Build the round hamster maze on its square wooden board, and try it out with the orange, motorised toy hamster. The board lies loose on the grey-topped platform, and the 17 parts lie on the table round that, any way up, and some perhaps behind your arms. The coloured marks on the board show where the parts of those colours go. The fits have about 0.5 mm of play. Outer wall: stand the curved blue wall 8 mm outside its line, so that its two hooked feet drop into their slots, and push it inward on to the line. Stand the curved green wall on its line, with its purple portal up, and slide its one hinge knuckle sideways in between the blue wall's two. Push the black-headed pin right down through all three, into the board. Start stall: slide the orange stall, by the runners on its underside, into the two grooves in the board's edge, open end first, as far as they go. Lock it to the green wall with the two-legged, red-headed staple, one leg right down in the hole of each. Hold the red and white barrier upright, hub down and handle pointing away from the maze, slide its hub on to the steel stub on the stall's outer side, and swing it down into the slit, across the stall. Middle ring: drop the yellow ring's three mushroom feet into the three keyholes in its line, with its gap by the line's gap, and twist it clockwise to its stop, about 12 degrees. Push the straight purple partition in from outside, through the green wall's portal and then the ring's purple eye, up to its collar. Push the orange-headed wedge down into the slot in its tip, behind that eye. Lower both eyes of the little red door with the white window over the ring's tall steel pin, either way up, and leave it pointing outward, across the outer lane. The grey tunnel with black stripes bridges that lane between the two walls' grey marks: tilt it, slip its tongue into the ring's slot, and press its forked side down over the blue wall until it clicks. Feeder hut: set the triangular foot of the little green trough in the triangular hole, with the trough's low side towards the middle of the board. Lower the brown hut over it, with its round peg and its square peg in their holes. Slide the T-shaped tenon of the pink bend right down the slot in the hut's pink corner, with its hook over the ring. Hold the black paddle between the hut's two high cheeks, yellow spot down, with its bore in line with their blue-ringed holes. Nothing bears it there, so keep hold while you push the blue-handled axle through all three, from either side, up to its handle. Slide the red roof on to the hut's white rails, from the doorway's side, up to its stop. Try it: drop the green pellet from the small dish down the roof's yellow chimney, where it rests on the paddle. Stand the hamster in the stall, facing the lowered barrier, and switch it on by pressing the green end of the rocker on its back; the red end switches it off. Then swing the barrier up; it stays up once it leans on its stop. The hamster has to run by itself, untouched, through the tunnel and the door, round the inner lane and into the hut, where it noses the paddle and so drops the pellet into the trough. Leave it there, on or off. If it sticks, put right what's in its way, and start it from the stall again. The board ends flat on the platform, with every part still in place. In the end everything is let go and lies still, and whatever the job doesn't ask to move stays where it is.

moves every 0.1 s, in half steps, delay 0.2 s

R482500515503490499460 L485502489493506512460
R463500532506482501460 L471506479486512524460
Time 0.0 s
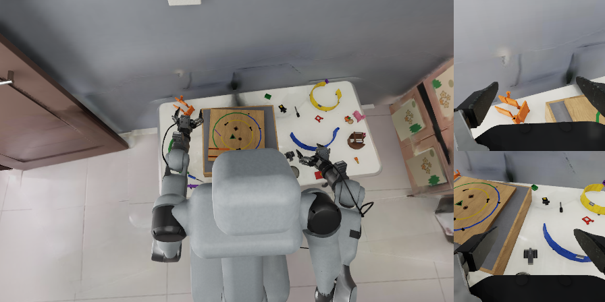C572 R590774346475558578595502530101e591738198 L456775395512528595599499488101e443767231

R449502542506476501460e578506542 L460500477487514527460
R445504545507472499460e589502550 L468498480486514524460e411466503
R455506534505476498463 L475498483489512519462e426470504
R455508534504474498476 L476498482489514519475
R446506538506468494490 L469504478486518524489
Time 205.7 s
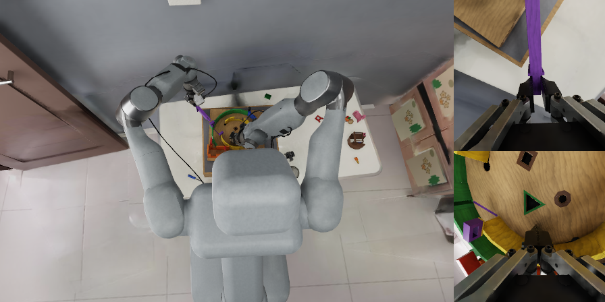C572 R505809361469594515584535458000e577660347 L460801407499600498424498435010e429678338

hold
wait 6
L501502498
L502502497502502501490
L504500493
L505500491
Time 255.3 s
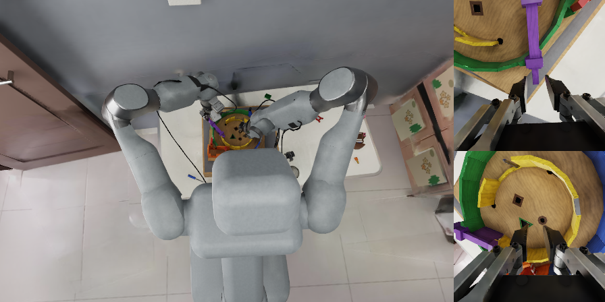C572 R521796369480596518577527442024e586647340 L479793384494600503423497436026e424665334

R532484532501514498500 L506496497
R538488531500514496500 L506496497
R551486536500520496500 L506494497
R564482545501524494500 L505494498
R565484539500522496500 L505494498
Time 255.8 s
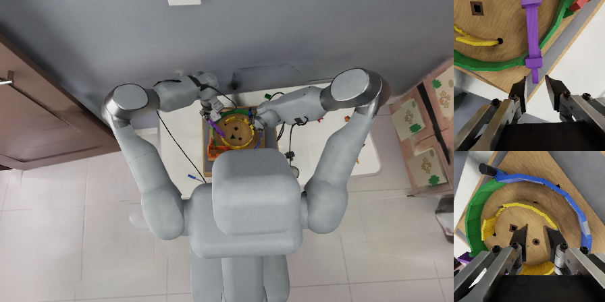C572 R533792377487597519567523430024e592645337 L479792384494600503424497436026e424665334

R566486537500520496500 L504494498
R571490533500522496500 L505494498
R541492525502514497500 L506496497
R544492520500514496500 L506496497
R557492521500518496500 L506494497
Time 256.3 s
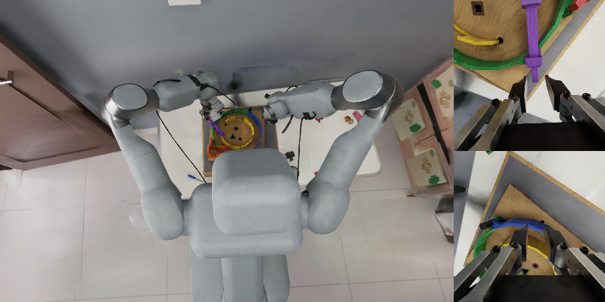C572 R550790384495598520554519418024e598643333 L479791384494600503424497435026e424665334

R574492528500522496500 L506494497
R547494518499514497500 L506496497
R547494518499514497500 L505496496
R560494516499518497500 L505494496
R576494520500522496500 L503494499
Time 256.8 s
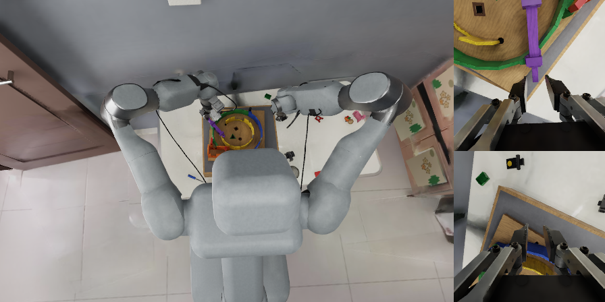C572 R563788387502598518543516411024e602643331 L479791384494600503424497436026e424664333

R548496513500514496500 L504496500
R546496512500514496500 L503496499
R560498511498520496500 L504494498
R574496515498524496500 L503494499
R574496512500522496500 L505494498
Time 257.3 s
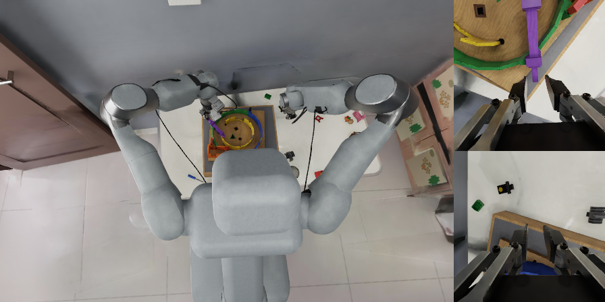C572 R578788389508599515529512405024e606643329 L480790384494600503424497436026e424664333

R574496507500522496500 L504494498
R577498502498522496500 L503494499
R551498508499514497500 L503496499
R550498505499514497500 L503494499
R561498498499518497500 L503494499
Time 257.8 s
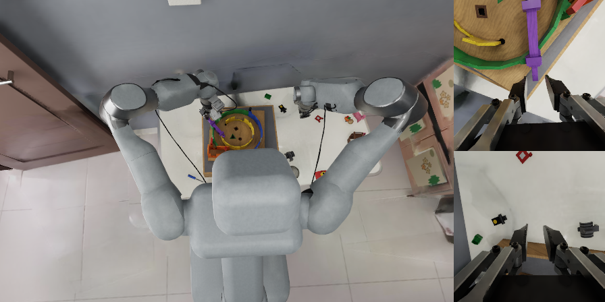C572 R596788389514599510511509401024e611644326 L480789384494600503424497436026e424663333

R579500499500522496500 L504494498
R550498501499514497500 L504496498
R549500498499514497500 L504494498
R561500493499520497500 L503494499
R574502491498524496500 L504494500
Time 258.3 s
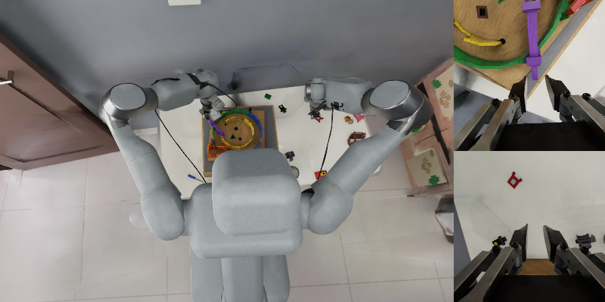C572 R609788387517598506497507400024e615645324 L480788384494600503424497436026e424663333

R572504490498524496500e506504497 L504496498
R573506488498522496500e506504497 L503498499
R577508486498522496500 L503500499
R548504493499514497500
R549508491499514497500 L503502499
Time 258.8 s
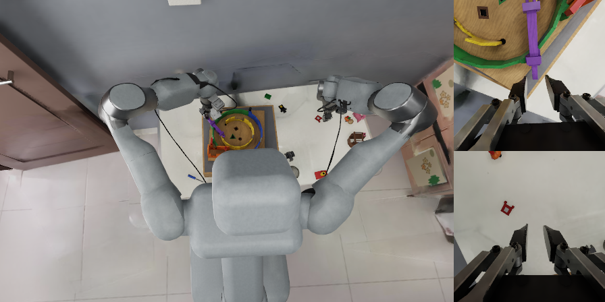C572 R626789383520598499478504403024e618646323 L480787384494600503424498436026e424662333

R558512482499520497500 L503504499
R576516476498524496500 L503504499
R546510487498514499500 L503504499
R545510489499514497500 L502504501
R555516480499520497500 L502504501
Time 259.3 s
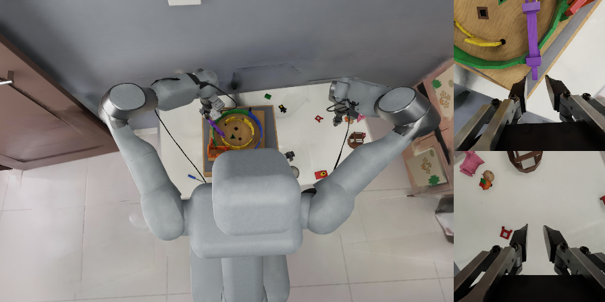C572 R640792378521598494463502407024e622650321 L480787384494600503424497436026e424662333

R571524471498524496500 L500504500
R547516483498516499500
R543518481498516499500 L500504500
R550524473499522497500 L500506500
R556530465498526496500 L500506500
